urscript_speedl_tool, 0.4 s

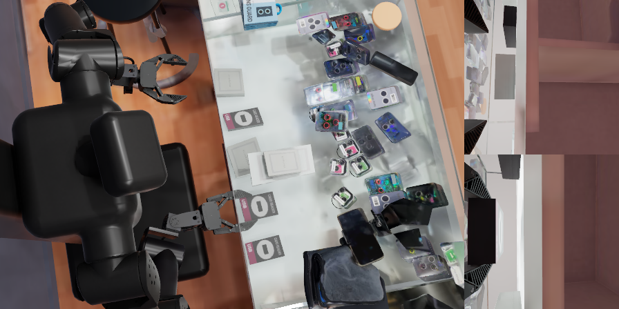R 62 1718 139, 94 27 21, -21 -1 98, 71. L -127 1726 534, 96 27 0, 0 0 100, 103. Camera 1768, 0 99 17, 100 0 0

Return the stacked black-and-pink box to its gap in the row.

speedl(in_tool([0.048, 0.000, 0.014, 0.00, 0.00, 0.00]), a=5) # right
rq_move(118) # right
speedl(in_tool([0.000, -0.001, 0.000, 0.00, 0.00, 0.00]), a=5) # left
rq_move(0) # left
